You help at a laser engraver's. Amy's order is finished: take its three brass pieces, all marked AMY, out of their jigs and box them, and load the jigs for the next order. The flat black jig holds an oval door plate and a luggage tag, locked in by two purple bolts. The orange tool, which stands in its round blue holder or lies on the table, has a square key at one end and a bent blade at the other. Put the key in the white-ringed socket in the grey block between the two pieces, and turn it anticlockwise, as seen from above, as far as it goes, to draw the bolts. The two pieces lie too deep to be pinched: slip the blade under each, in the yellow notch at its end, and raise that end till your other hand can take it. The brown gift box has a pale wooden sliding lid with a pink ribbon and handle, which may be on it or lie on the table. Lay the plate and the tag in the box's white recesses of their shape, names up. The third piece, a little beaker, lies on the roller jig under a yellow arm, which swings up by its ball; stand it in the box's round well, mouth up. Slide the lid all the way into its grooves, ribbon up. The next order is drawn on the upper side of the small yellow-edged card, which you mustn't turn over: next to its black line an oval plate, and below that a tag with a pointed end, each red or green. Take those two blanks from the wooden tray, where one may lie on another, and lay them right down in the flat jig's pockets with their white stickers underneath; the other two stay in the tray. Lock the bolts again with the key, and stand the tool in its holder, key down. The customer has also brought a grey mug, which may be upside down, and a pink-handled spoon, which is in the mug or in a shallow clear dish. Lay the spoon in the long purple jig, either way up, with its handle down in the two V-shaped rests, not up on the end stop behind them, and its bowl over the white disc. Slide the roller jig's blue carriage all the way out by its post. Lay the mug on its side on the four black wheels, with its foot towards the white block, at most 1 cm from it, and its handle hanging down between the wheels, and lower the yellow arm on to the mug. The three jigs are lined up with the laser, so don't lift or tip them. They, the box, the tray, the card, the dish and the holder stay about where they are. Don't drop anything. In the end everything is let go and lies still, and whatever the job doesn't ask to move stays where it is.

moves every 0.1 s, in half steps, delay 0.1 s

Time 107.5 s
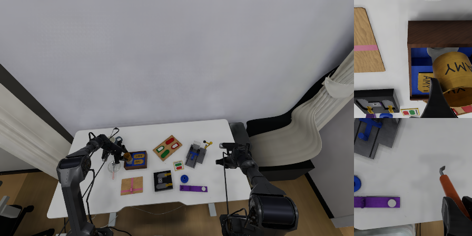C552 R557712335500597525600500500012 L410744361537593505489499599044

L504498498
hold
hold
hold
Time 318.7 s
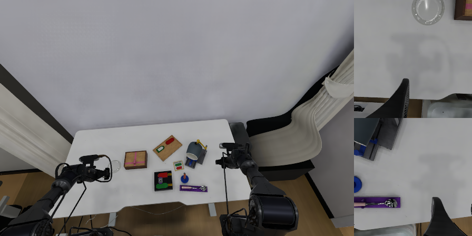C552 R557712335500597525600500499034 L391712320496597526599500515099

done
